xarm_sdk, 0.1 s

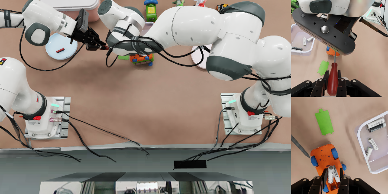R 296 22 102, 3 -31 -95, 93 -34 14, 30. L 290 197 164, -10 -71 -70, -97 -8 23, 23. Camera -242 -14 1030, 28 0 -96, -2 -100 -1
right.set_servo_cartesian([296.0, 22.4, 101.5, 171.8, 16.5, 67.6])
right.set_gripper_position(283)
left.set_servo_cartesian([289.6, 197.0, 163.6, 161.9, -42.9, -72.6])
left.set_gripper_position(217)

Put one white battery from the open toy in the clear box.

right.set_servo_cartesian([289.0, 19.9, 85.0, 173.0, 14.8, 65.5])
right.set_gripper_position(285)
left.set_servo_cartesian([289.8, 197.0, 163.6, 161.9, -42.9, -72.6])
left.set_gripper_position(3)
